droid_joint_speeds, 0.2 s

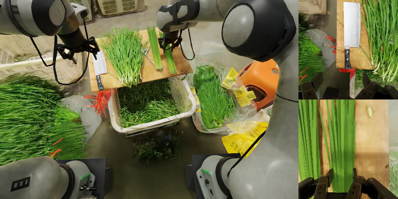R joints 5 49 8 -86 -7 131 9, 685 -157 19, -4 1 -100, 11 -99 -1, 44. L joints 18 -2 -24 -138 -1 136 -21, 482 255 186, 0 0 -100, 26 -96 0, 84. Camera 59 0 699, 40 -4 -92, -4 -100 2

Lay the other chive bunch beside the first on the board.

[0.03, 0.00, -0.04, 0.00, 0.03, 0.02, -0.03, 0.96, 0.00, 0.00, 0.00, 0.00, 0.00, 0.00, 0.00, 0.04]
